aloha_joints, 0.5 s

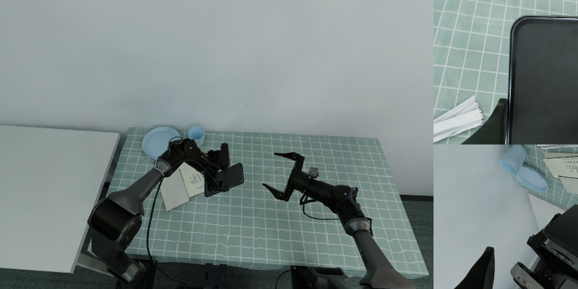R joints 1 68 -39 80 49 38, 291 -140 266, 56 72 -40, -79 31 -53, 99. L joints -27 99 -78 -37 62 69, 286 13 201, -1 -60 -80, -100 -6 7, 78. Camera -86 45 964, 56 0 -83, 4 -100 3
[-0.474, 1.727, -1.369, -0.647, 1.079, 1.203, 0.78, 0.019, 1.182, -0.687, 1.397, 0.858, 0.661, 0.99]

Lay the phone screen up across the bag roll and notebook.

[-0.474, 1.947, -1.562, -0.392, 1.147, 0.964, 0.69, 0.014, 1.188, -0.687, 1.397, 0.858, 0.652, 1.00]
